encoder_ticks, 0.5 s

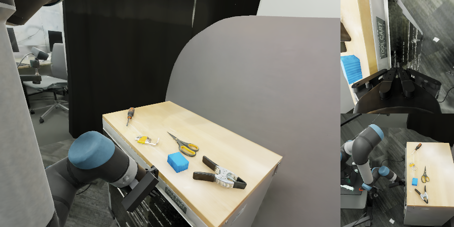R joints -208 -44 134 -212 -74 66, 553 -67 -60, 58 0 -81, -81 -1 -58, 1. Camera 318 -375 390, 61 68 -41, 77 -64 9
-321,1553,3568,-369,1206,2796,1

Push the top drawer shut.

-348,1472,3644,-357,1222,2771,41
